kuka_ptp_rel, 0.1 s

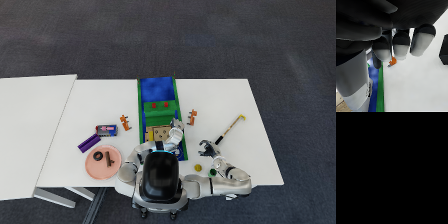R joints -28 -96 83 -15 33 -14 -28, 242 -198 95, 10 70 -70, -99 15 1, 35, tips -14 -74 125, -14 -121 125, -1 -83 78, 13 -85 73, 29 -88 66. L joints -58 -2 -66 21 79 51 -72, 332 -66 95, -1 0 -100, 97 -26 -1, 27, tips 20 70 134, 19 110 132, 19 80 82, 32 83 74, 44 86 63. Camera -161 -29 1119, 51 1 -86, 5 -100 2

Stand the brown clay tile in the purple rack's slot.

R: GRIP(38.7)
L: PTP_REL {A1 -0.23, A2 0.55, A3 -0.34, A4 -0.95, A5 0.34, A6 0.30, A7 -0.47}
L: GRIP(32.2)
